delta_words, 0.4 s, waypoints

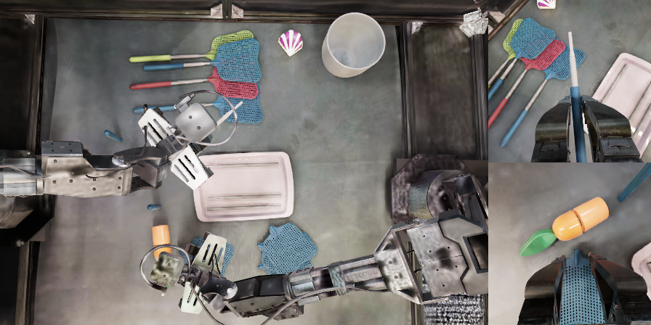R -95 815 -123, -50 85 19, 36 0 93, 26. L -48 706 122, 50 77 40, 63 0 -78, 11. Camera 854, 4 99 10, 100 -4 0

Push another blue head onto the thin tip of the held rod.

R left 10 down 25 away 3 tipaway 0 open 1 L right 0 close 11
